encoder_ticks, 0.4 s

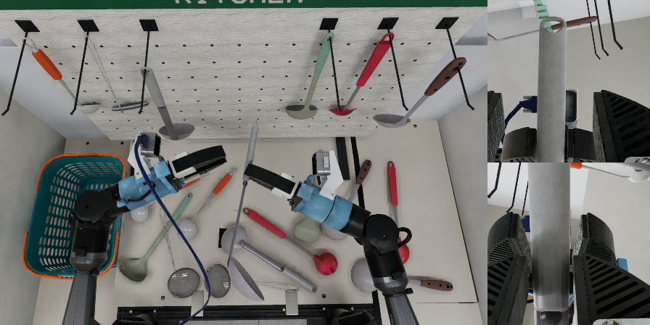R joints 12 74 -76 90 51 -6, 319 -22 457, 45 89 6, 17 -3 -98, 24. L joints -6 84 -85 -92 64 4, 351 40 464, 38 -92 7, -17 1 99, 46. Camera 148 4 1021, 32 -2 -95, -2 -100 1
2183,2895,1185,3074,2624,1981,24,1979,3002,1076,998,2771,2095,46

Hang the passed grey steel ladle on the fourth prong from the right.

2183,2896,1184,3075,2624,1982,0,1937,3013,1061,1006,2730,2091,48
